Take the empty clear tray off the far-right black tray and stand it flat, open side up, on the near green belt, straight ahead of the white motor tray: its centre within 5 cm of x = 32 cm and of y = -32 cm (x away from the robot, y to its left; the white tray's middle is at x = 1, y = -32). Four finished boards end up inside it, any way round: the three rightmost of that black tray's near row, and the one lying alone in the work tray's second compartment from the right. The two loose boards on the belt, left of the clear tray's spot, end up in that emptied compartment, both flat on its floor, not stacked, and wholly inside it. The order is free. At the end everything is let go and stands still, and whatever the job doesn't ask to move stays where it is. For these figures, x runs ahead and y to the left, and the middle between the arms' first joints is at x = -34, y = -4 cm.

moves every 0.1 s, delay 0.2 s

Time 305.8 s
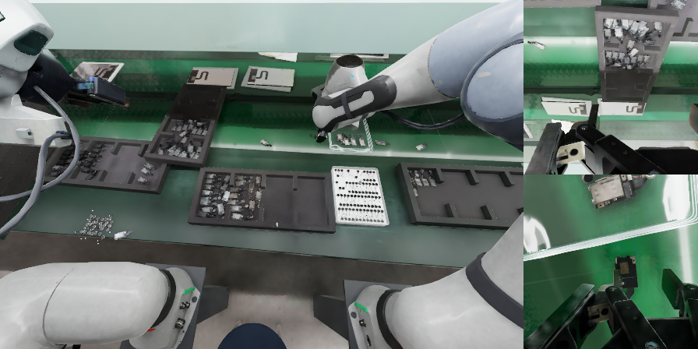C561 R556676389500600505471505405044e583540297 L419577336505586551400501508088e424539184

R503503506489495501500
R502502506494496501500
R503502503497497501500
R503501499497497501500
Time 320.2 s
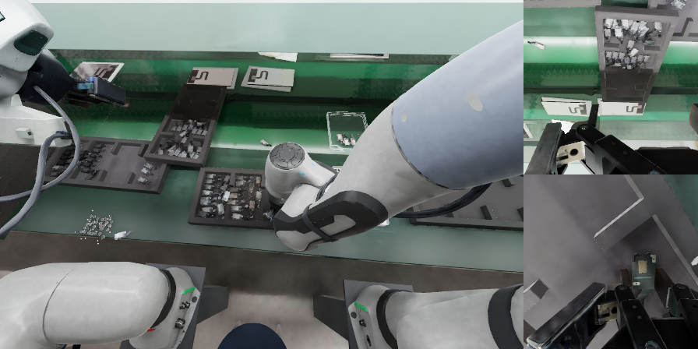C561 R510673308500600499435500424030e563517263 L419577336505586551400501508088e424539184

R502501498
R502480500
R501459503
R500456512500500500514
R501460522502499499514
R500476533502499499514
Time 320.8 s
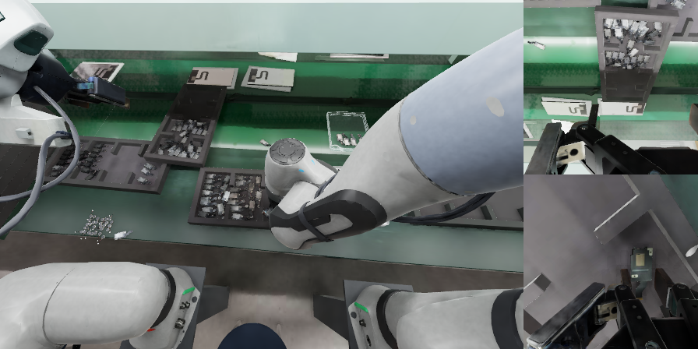C561 R509669309500600499434499425030e564516260 L419577336505586551400501508088e424539184

R497492538
R494502544498499500500
R494508537497499501500
R491513539497500501500
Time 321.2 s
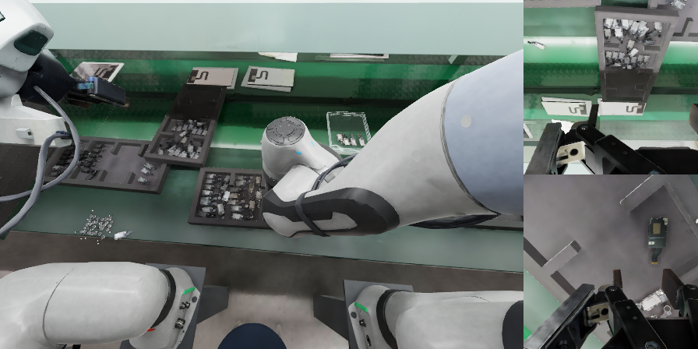C561 R509658318501600506434505425044e565514252 L419577336505586551400501508088e424539184

R489515541497500501500
R488514545
R489513537497500501500
R489513539497501500500
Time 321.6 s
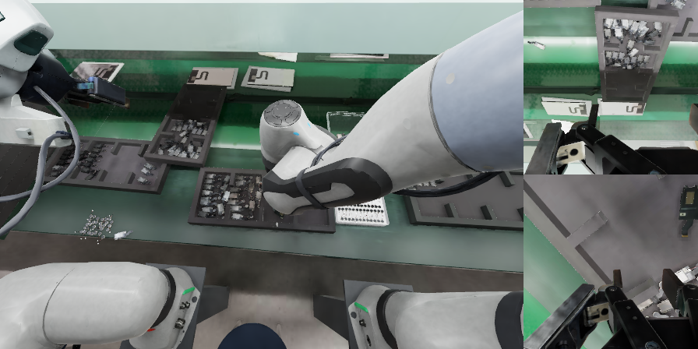C561 R508658330501600508435507424044e566516260 L419577336505586551400501508088e424539184

R489514541
R488513545498501500500
R489513537
R488517538499500500500
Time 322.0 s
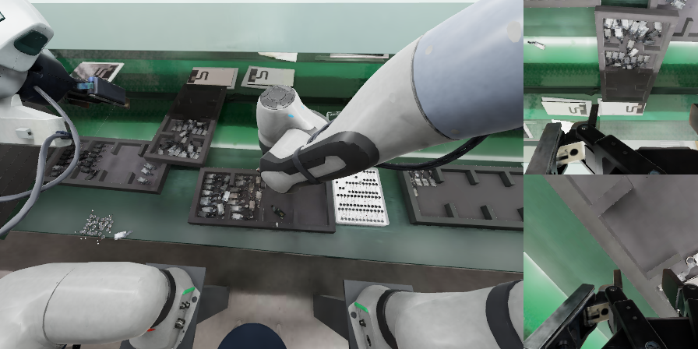C561 R506658342501600509434508425044e566519268 L419577336505586551400501508088e424539184

R488521539500500500500
R487523544501500499500
R489523536
R489527538501501500500
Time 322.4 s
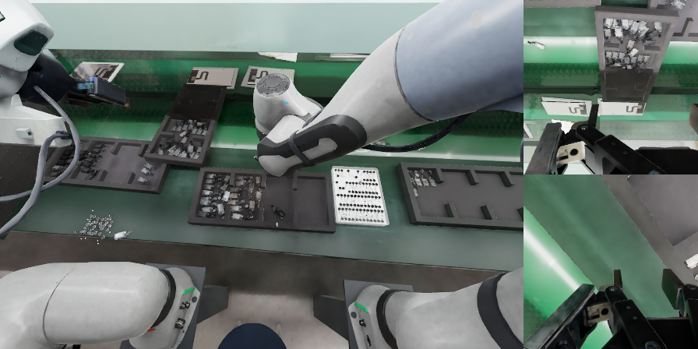C561 R504658354501599513434510425044e565523275 L419577336505586551400501508088e424539184

R489530539502501500500
R489532544504501500500
R489530536503500500500
R489532536503500500500
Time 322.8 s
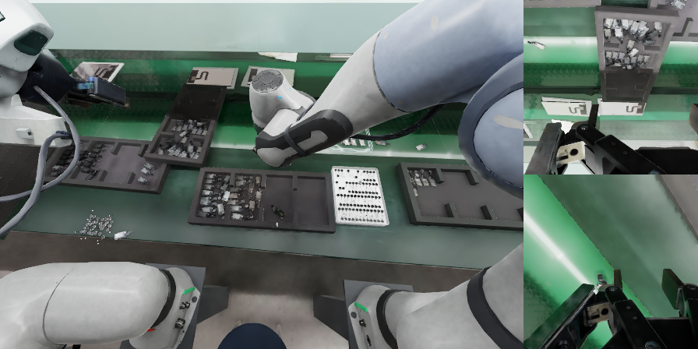C561 R502661363502599516434513426044e563528282 L419577336505586551400501508088e424539184

R490531534503500500500
R490530533504500500500
R491529530503500500500
R493527525502500501500
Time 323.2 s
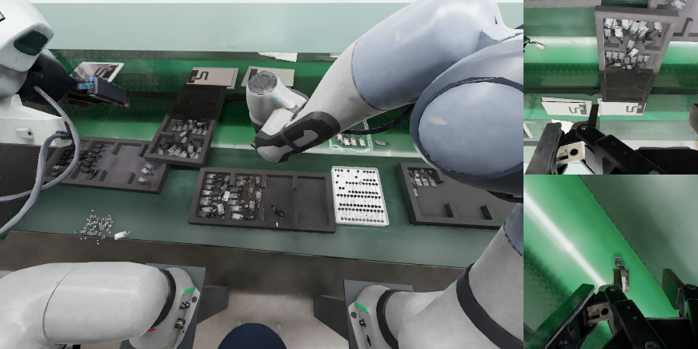C561 R500666374502598522434518427044e559534288 L419577336505586551400501508088e424539184

R494525521501500501500
R496522515
R497521512495501500500
R497522509491501500500
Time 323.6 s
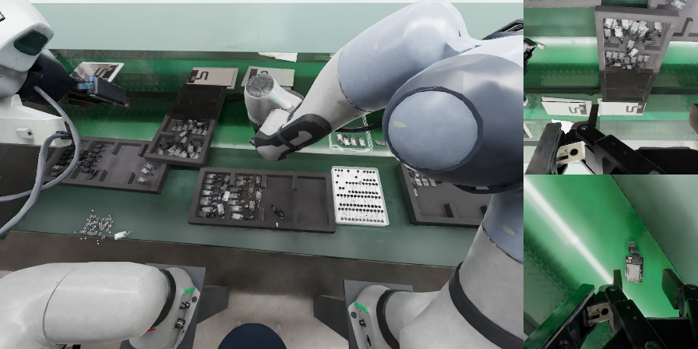C561 R498669382502596527434521428044e557539292 L419577336505586551400501508088e424539184

R498522508488501500500
R496523505483500502500
R496523503478499503500
R496524503476499504500
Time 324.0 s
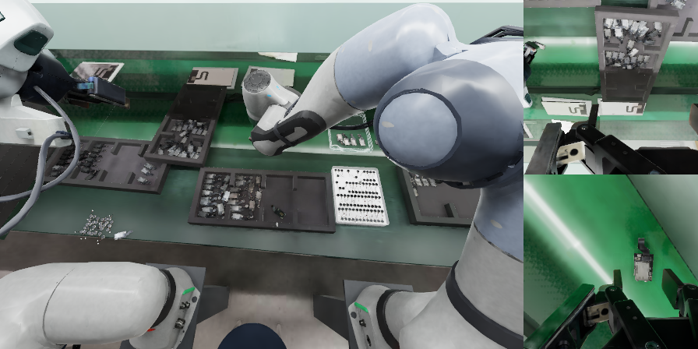C561 R499670385505597523434521428044e556542294 L419577336505586551400501508088e424539184

R495524503475499505500
R492523502481499505500
R490522500487499506500
R490520497491499506500
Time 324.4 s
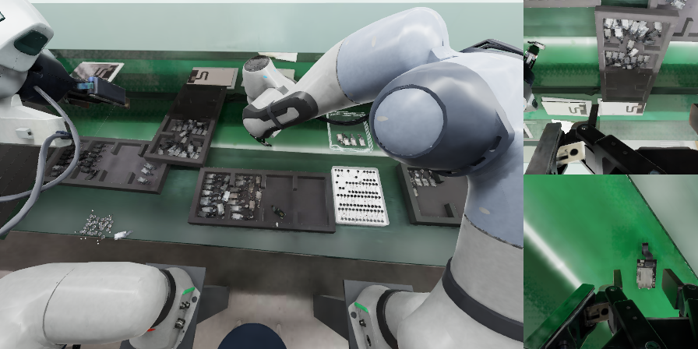C561 R500672386507600506434509426044e558547299 L419577336505586551400501508088e424539184

R491517493492499505500
R493514492492499505500
R493513492492499505500
R494513492492499505500
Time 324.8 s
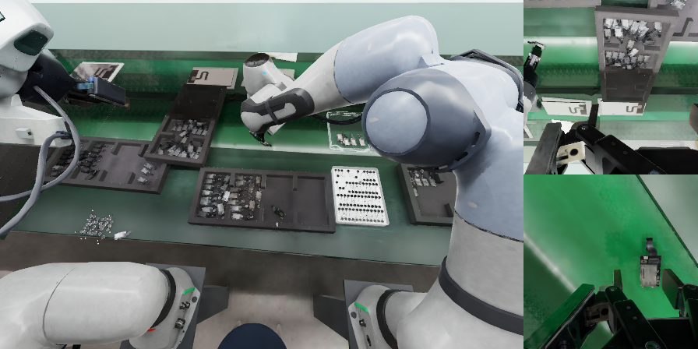C561 R499674388506600503433507426044e558551302 L419577336505586551400501508088e424539184

R494514492492499505500
R494514492492499505500
R494515492493499505500
R494515492493499505500
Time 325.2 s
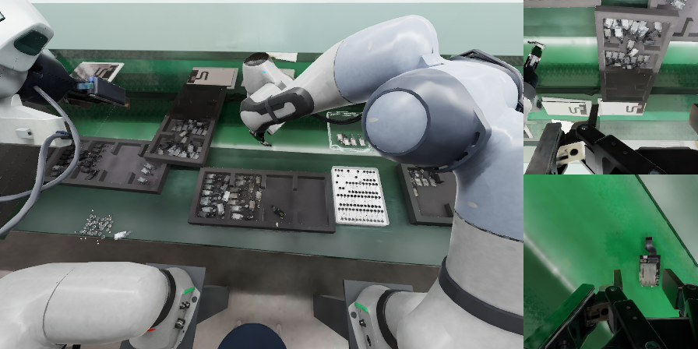C561 R499673388506600503433506426044e558551302 L419577336505586551400501508088e424539184

R494515492493499505500
R494515492493499505500
R494515492493499505500
R494515492493499505500
R495513494494499504500
R497509498496499503500
R498505500497500502500
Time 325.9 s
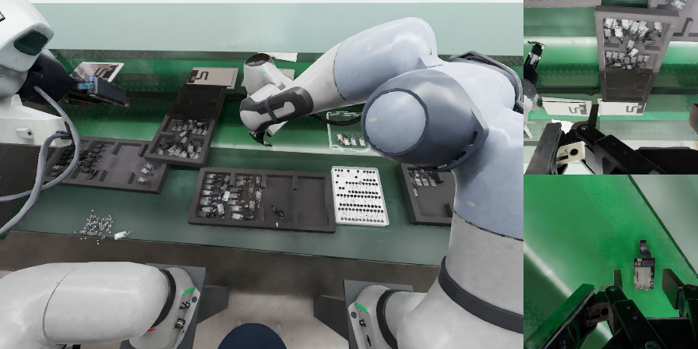C561 R498675386504600499433502425044e558552302 L419577336505586551400501508088e424539184

R498501500
R498499499
R498498499
R499499498
